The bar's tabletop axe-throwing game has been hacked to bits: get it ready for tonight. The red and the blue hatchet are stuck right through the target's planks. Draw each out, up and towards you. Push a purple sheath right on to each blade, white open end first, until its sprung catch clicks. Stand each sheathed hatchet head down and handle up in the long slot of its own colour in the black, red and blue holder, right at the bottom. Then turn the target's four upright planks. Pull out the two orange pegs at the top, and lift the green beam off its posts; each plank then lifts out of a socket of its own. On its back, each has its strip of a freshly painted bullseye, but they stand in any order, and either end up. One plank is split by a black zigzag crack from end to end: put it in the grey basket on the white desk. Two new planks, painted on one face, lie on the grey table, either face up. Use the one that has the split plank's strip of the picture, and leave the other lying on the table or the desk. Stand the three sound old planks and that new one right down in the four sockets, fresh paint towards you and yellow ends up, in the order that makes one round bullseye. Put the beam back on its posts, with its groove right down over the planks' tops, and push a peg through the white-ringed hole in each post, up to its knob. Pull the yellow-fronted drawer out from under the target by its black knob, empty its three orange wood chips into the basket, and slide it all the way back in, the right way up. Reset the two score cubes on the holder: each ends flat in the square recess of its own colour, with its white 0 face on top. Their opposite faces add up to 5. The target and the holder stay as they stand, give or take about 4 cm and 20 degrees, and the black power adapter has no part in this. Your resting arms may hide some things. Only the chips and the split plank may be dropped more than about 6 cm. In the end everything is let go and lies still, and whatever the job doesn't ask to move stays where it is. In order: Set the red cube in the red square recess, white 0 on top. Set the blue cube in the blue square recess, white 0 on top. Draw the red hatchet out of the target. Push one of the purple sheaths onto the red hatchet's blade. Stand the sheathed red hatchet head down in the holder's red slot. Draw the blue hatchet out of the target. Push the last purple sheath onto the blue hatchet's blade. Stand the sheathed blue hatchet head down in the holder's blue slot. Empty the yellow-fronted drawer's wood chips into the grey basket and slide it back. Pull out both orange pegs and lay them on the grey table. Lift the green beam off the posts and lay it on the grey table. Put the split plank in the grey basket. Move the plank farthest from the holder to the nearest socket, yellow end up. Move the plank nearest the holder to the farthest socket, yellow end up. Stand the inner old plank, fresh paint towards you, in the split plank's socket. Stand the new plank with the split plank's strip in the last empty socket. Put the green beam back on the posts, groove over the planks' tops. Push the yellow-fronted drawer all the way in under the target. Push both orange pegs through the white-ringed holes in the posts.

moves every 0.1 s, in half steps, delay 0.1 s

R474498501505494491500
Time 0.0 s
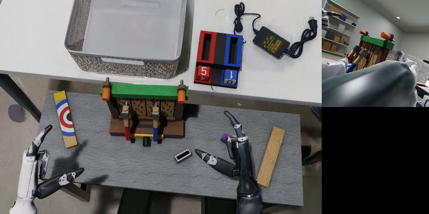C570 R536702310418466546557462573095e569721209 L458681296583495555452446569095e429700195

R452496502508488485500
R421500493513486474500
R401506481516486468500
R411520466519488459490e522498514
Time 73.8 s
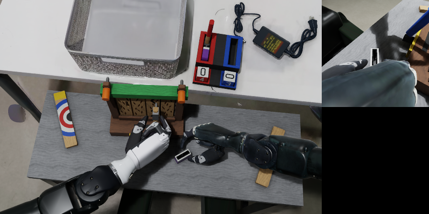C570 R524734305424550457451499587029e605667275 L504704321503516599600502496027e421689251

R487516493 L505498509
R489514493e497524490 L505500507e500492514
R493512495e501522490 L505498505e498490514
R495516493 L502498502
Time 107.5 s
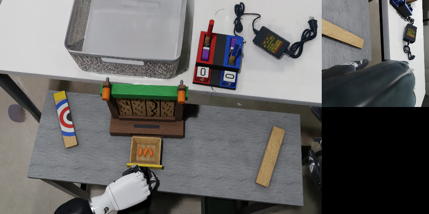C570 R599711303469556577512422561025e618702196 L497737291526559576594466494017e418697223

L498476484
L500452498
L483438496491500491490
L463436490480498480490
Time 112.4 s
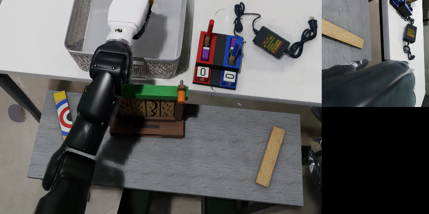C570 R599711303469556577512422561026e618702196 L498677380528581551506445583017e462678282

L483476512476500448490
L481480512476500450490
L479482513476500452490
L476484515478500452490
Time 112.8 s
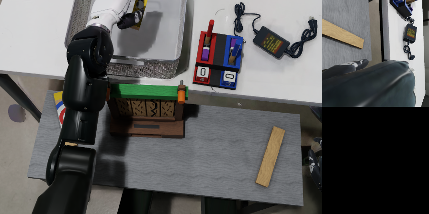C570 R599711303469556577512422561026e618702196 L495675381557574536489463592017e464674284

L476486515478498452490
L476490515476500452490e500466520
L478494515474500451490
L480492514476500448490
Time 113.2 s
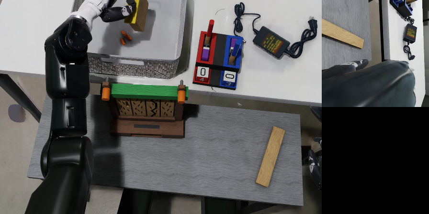C570 R599711303469556577512422561026e618702196 L490675384579556524480487597017e462669288

L478492515476500452490
L480494514481500460490
L483496512486500467490
L489494509491500479490
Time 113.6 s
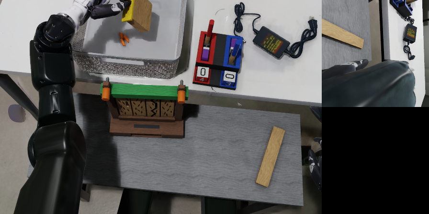C570 R599711303469556577512422561026e618702196 L487676386592534517480508598017e459662291

L491492507497498488490
L496490504
L500492502
L502494502
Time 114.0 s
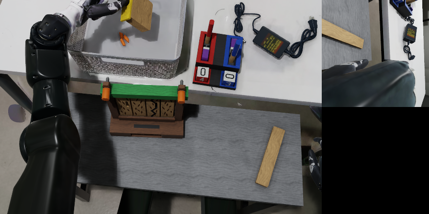C570 R599711303469556577512422561026e618702196 L486675387594530516479511597017e457659293

hold
hold
hold
L478508503503496510490
L456518503506494519490
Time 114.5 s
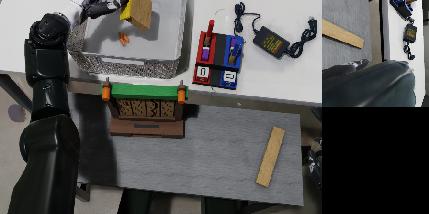C570 R599711303469556577512422561026e618702196 L485674387594531518479509597016e457659292

L436504502511492525490
L419492497513492529490
L410468490518494530490
L408454485520494530490
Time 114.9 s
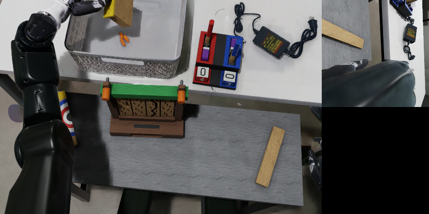C570 R599711303469556577512422561026e618702196 L473671387586545525474495596016e452662290

L417452480519494526490
L429460476517496522490
L440464473515496522490
L444462468513496525490
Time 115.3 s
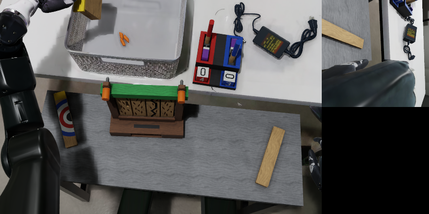C570 R599711303469556577512422561026e618702196 L459661382577554534473478594016e445666287

L445456456515498528490
L444456448518498532490
L445462422521498544490
L452470399522498554490
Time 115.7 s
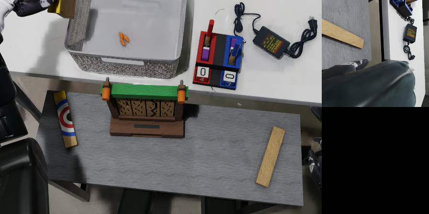C570 R599711303469556577512422561026e618702196 L450651372564564543480461590016e438671281

L472508384521502558490
L490544380517504558490
L502576393510504549490
L508590411504504538490e457566394
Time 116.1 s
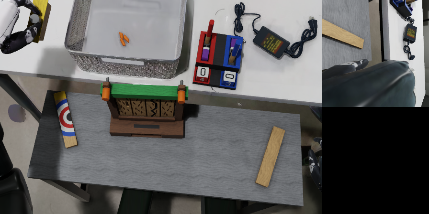C570 R599711303469556577512422561026e618702196 L447654350538576553499444583016e430682267

L508590429503502528491e464554401
L501586439503502524491
L496578448505500522491
L496576452504500520491
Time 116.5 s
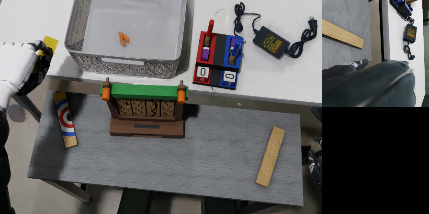C570 R599711303469556577512422561026e618702196 L448669338525579556510441580016e426692250

L502584447508504519491
L501590441513504523491
L508604433515508526491
L517610425517512528491e492520362
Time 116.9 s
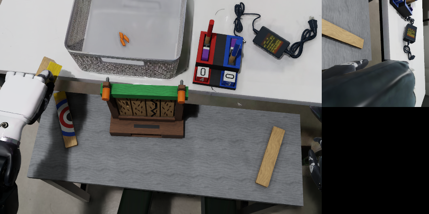C570 R599711303469556577512422561026e618702196 L448682329513574565523433571016e426699231

L537610419520520530491e483504369
L548608416518528534491
L557594423516530530491
L560580430513530525491
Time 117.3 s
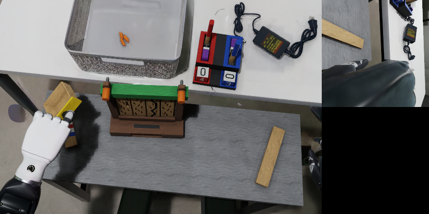C570 R599711303469556577512422561026e618702196 L457700315509564576549430553016e425701212

L559566441508528519491e470480463
L556558449506526517491e459474481
L551550456507526521491
L550544462506524519491
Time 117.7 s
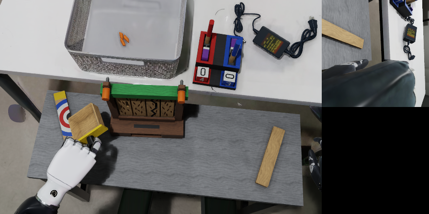C570 R599711303469556577512422561026e618702196 L469711305515560579567435537016e422699206

L552544462506522517491
L552544462506522515491e483490508
L552546464504522516491e480490514
L550548464504526520491
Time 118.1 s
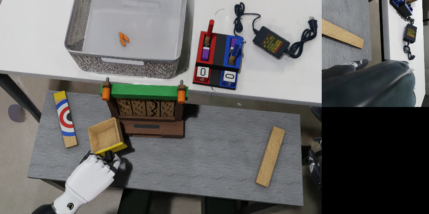C570 R599711303469556577512422561026e618702196 L479720297520559578578443523016e421698206

L551542472506524519491
L551540474506522517491
L550538478506522517491
L546538482506520517491
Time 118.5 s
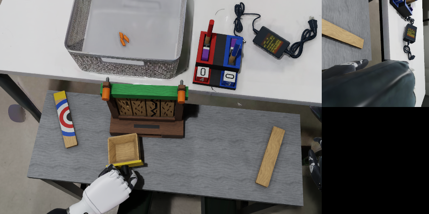C570 R599711303469556577512422561026e618702196 L488729291524560577588454508016e420698209

L545538491504520520491
L546540495505520522491e503504546
L531524510504512514491e501502546
L517510522503506508491
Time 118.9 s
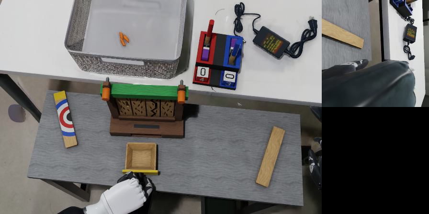C570 R599711303469556577512422561026e618702196 L496736289526561575593465496016e422699214

L505502522
L503500510
hold
hold
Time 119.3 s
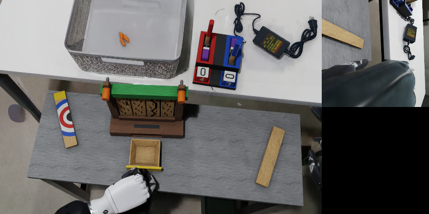C570 R599711303469556577512422561026e618702196 L496736292525560576594466495016e422700218

hold
L503502506506500501491
L505500509512498501491
L505500511508498499491
L507500507
L505498505
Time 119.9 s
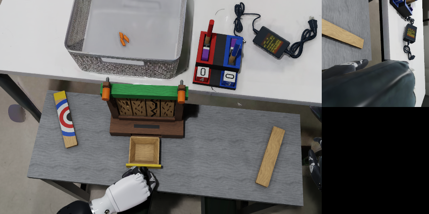C570 R599711303469556577512422561026e618702196 L496737294523557579595468495016e423700218

L504496504
L504496502
L504496500
L504498500
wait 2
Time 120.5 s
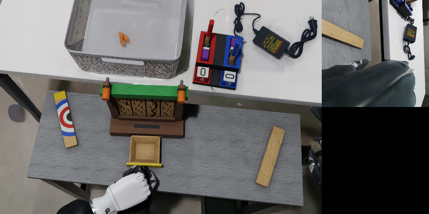C570 R599711303469556577512422561026e618702196 L497737294524557579594467495016e423700219

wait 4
L502500498
L500500502
L498500504
L499500506
L499500508
L499502508
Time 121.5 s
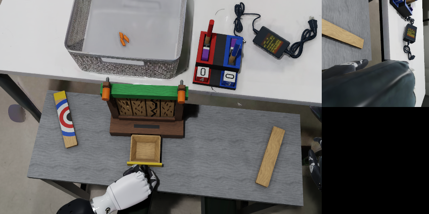C570 R599711303469556577512422561026e618702196 L497737295524556579594467495016e424700219

L499502508
L501500510
L506500513498502498491
L506500513
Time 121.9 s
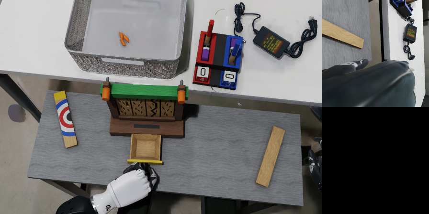C570 R599711303469556577512422561026e618702196 L497737297525556579594467494016e424700221

L502500514
L502498516
L502498516
L502500514
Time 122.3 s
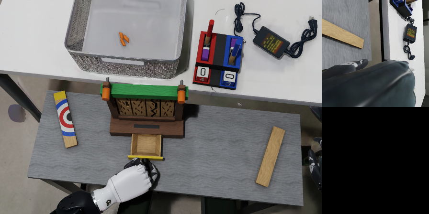C570 R599711303469556577512422561026e618702196 L497737300525556579594467494016e425701224

L502500514
L502500516
L502500516
L502500514
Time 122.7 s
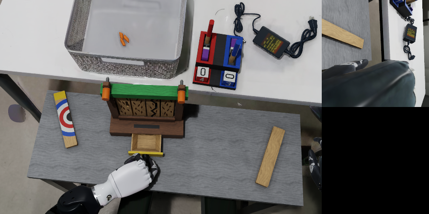C570 R599711303469556577512422561026e618702196 L497737303525556579594467494016e425701226

L501500512
L502500514
L502500516
L502500514
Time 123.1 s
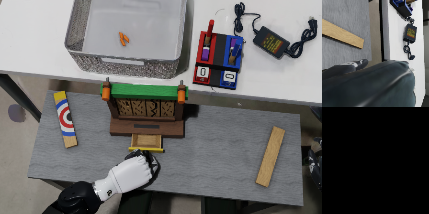C570 R599711303469556577512422561026e618702196 L498737305525556579594467494016e426701228

L501500512
L502500514
L502500516e496494521
L502500514e496494521
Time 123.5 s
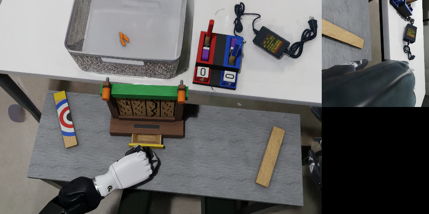C570 R599711303469556577512422561026e618702196 L498737308525557578594466494016e427700231

L502500514
L500500516
L502500516
L502498514
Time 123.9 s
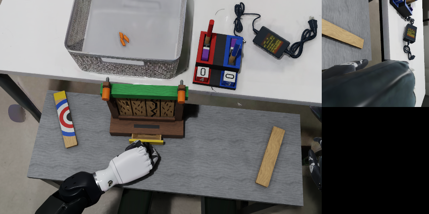C570 R599711303469556577512422561027e618702196 L498737311525557579594467494016e427700234

L501498512
L502498514
L502500514
L501500512
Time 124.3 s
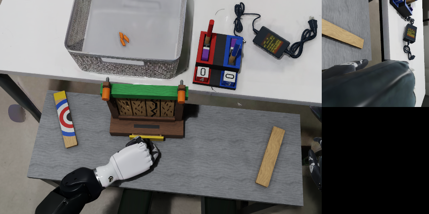C570 R599711303469556577512422561027e618702196 L498737314525556579594467494016e427700236

L501500510
L503500506
L502500504
L500500500
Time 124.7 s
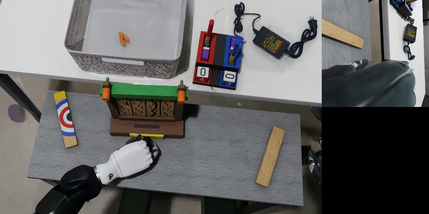C570 R599711303469556577512422561027e618703197 L498737314525556579594467493016e428699237

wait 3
R481496508502494498500 L498502502500500500525
R459490515501488494500 L498502504500500500525
R422480525502474480500 L498502504500500502512
R399466534504464467500e484518554 L496502502
R396448536511462454500e483516562 L491492479
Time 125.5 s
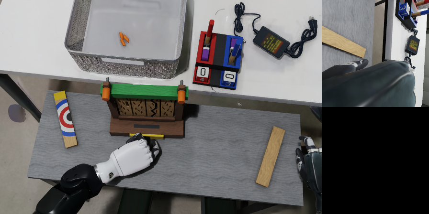C570 R586710306465562571489423563027e618703202 L498737315526556579594467493028e427699237

R399442532516464448500 L485482459
R394436525518464444500 L476462465500500502500
R402424522521466441500e498494587 L466452482501498506500
R398416520525468441500e487494598 L457428509506498513500e435454516
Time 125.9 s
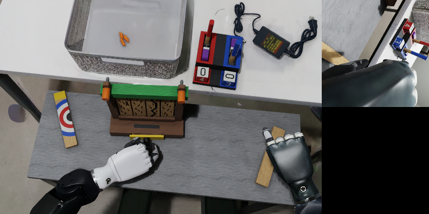C570 R567701310475568569445432548027e617703216 L496728311526555580594467492028e421696235

R387420517526468445500 L453408526508498519500e428436539
R373424519526468445500 L449394530511500525500
R372422523529470442500 L451380530513502525500
R382428524526474449500 L454386521513500523500e433406550
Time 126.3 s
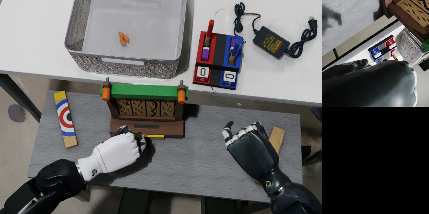C570 R545693311490567573413459526027e613699236 L488710315518555582598480492028e410684241

R396434524525478457500e454442640 L458392517513498521500e437400548
R412444524524484463500e460434622 L461406513511498521500
R426448525524486463500 L467416512510498517500
R437454526524490467500 L471430509510498515500
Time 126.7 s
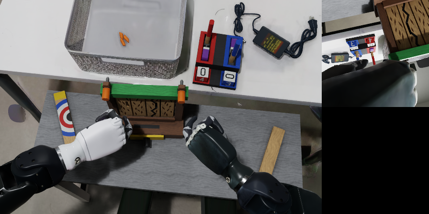C570 R528685314500559581402484511027e605691257 L481691317510551585599492493028e400669248

R440464521521490471500 L473438509508498515500e469416526
R452478522514492480500e473438566 L476458517506498513500e475420529
R465484526513496486500e486436556 L477470527507498511500
R487480524511500491500 L486486518505496505500
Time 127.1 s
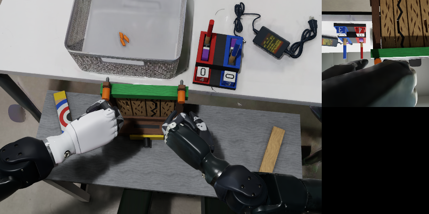C570 R518684317503552586400500504027e599684268 L477682320506548588600500493028e396658252

R500480514506502497500 L493498507e497484506
R501492506 L494504501e496488502
R502496504 L494502501
L494502501
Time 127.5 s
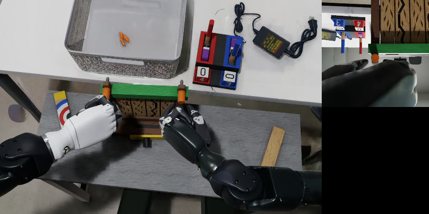C570 R519682319505549587400501505027e598680271 L477681321505547588600500494028e396656254

L496502500
L496502500
hold
hold
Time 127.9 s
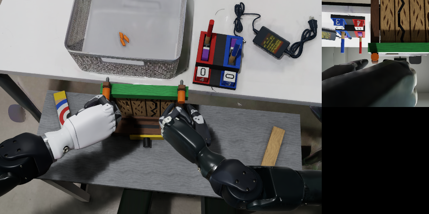C570 R519681319505549587400501505027e599679272 L476682321504547588600501495028e396655254

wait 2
R501506510 L501506510
R502512520 L504510518
R503512522e511472511 L505510522e507484521
R504510518e514466514 L510508517500504500500e505476524
R506498515 L505502511
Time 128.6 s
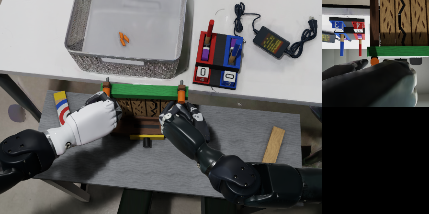C570 R519684322505550587400500506027e599678272 L477684324504548587600500495028e397654256

R504496516 L502500514
R499506512 L503504512
R499510512e505482507 L504506514e504484516
R499508508e505478509 L505504509e502480514
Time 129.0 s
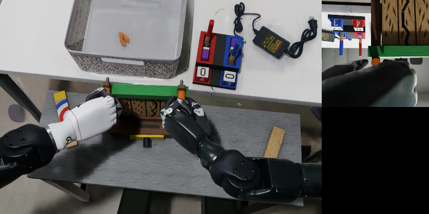C570 R519685325505550587400500506027e600675274 L477685326504548587600501495028e397652258

R501496506 L503498506
R502492504 L496496502
hold
hold
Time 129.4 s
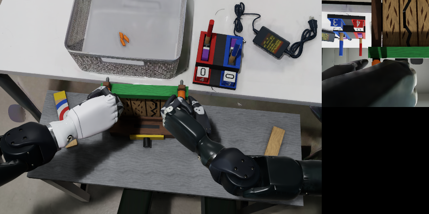C570 R520685326506549587400501507027e600673275 L477685327504548588600501495028e397651259

R498502498500498500470 L502500500500500500468
R498502498500498500470 L502500500500500500468
R498500500500500500491 L502500500500500500493
R498500500500500500490 L502500500500500500493
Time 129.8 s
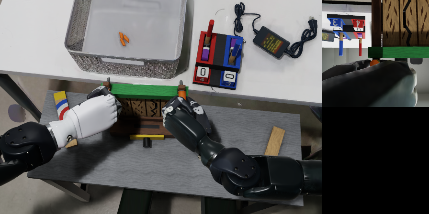C570 R520685326506549587400501506015e601673275 L477685327504548588600501495014e397650259

R498502500500500500490 L500500500500500500493
R500502500
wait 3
L500500500500500500517
L500500500500500500517
L500500500500500500511
hold
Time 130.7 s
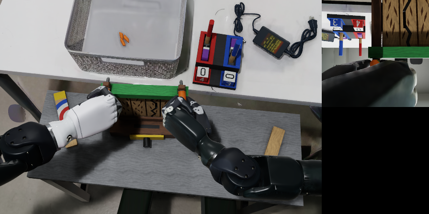C570 R520685326506549587400501506015e601673275 L477685327504548588600501494018e397650259

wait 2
L502498500
L502494498
L502494498
L502496500
L498498502500500500479
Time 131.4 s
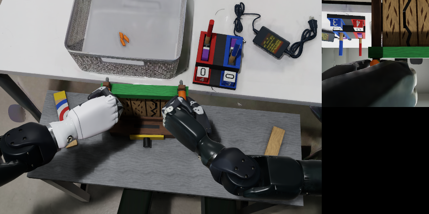C570 R520685326506549587400501506015e601673275 L477685327505548588600501494018e397650259

L500498502500500500479
L500498500500500500492
L500498500500500500492
L500498500500500500492
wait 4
R497500494 L500500496
R497500488 L499502490
R494500485 L499502488
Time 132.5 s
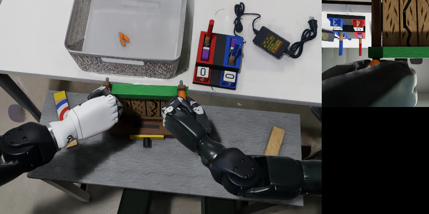C570 R520685326506548587400501506015e601673275 L477685326505548588600501494015e397650259

R494500483 L498502486
R492500483500498502490 L498502486
R490500483 L499502488e496490498
R492500481e498496504 L499502488e496488498
